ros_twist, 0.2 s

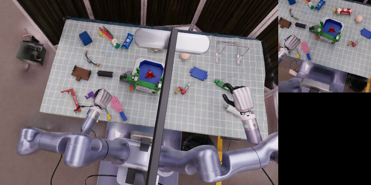R 339 -345 301, 32 72 -62, 65 30 69, 39, tips -30 92 116, -48 123 138, -41 79 80, -55 82 68, -71 77 58. L 278 274 74, 16 25 -96, 85 -53 0, 15, tips 8 102 115, 30 113 145, 33 77 94, 46 80 80, 63 78 73. Camera 20 15 1177, 28 4 -96, 14 -99 0

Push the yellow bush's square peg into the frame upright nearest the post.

right_twist: {linear: {x: 0.007, y: 0.131, z: 0.030}, angular: {x: 0.02, y: -0.22, z: 0.35}}
right_gripper: {position: 0.046}
right_thumb: {thumb_x: 0.000, thumb_y: 0.000, thumb_z: 0.000}
right_index: {index_x: 0.000, index_y: 0.000, index_z: 0.000}
right_middle: {middle_x: 0.000, middle_y: 0.000, middle_z: 0.000}
right_ring: {ring_x: 0.000, ring_y: 0.000, ring_z: 0.000}
right_little: {little_x: 0.000, little_y: 0.000, little_z: 0.000}
left_twist: {linear: {x: 0.029, y: -0.039, z: 0.035}, angular: {x: -0.36, y: 0.19, z: -0.19}}
left_gripper: {position: 0.000}
left_thumb: {thumb_x: 0.000, thumb_y: 0.000, thumb_z: 0.000}
left_index: {index_x: 0.000, index_y: 0.000, index_z: 0.000}
left_middle: {middle_x: 0.000, middle_y: 0.000, middle_z: 0.000}
left_ring: {ring_x: 0.000, ring_y: 0.000, ring_z: 0.000}
left_little: {little_x: 0.000, little_y: 0.000, little_z: 0.000}
